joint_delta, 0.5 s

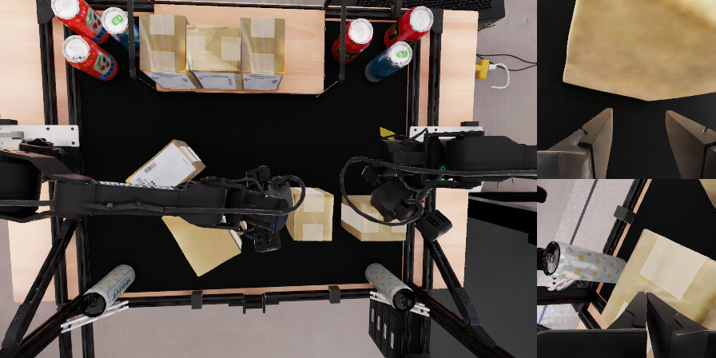R joints -1 63 46 -66 -48 -22, -126 -284 177, -74 10 -66, 62 46 -63, 0. L joints -10 121 86 -18 10 -27, -124 -61 86, -27 -56 -78, -91 -11 39, 34. Camera 6 6 751, -8 -7 -99, 0 -100 7

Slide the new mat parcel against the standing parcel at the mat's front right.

R512508442533496504500 L502510471571491567501
